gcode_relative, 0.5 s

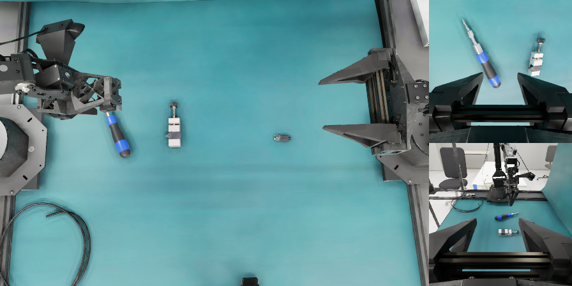R 0 -178 293, 0 100 -4, 100 0 1, 64. L 63 212 113, 6 -27 -96, 4 -96 28, 53. Camera -153 -2 784, 20 -1 -98, -3 -100 0

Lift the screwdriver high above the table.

T2 G91 G1 X4.6 Y25.0 Z-36.8 A13.4 B4.2 C17.3 S52.3
